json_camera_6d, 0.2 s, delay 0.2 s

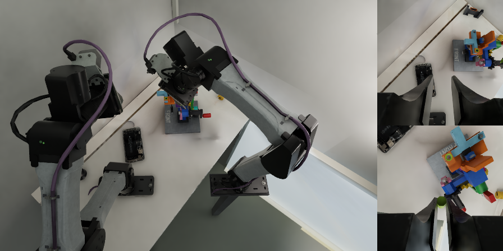R -32 -82 716, -46 13 88, 46 -81 37, 12. L -203 -74 615, 6 -52 85, 99 -9 -13, 26. Camera 837, 1 -47 -88
{"right": {"position": [-0.032, -0.082, 0.716], "rotation": [-0.761, -0.569, -0.313, 0.456, -0.811, 0.365], "gripper": 0.012}, "left": {"position": [-0.203, -0.074, 0.615], "rotation": [-0.148, -0.851, -0.503, 0.987, -0.094, -0.131], "gripper": 0.026}}

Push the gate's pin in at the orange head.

{"right": {"position": [-0.072, -0.120, 0.711], "rotation": [-0.490, -0.692, -0.530, 0.592, -0.711, 0.379], "gripper": 0.000}, "left": {"position": [-0.203, -0.073, 0.615], "rotation": [-0.150, -0.851, -0.503, 0.987, -0.096, -0.132], "gripper": 0.027}}
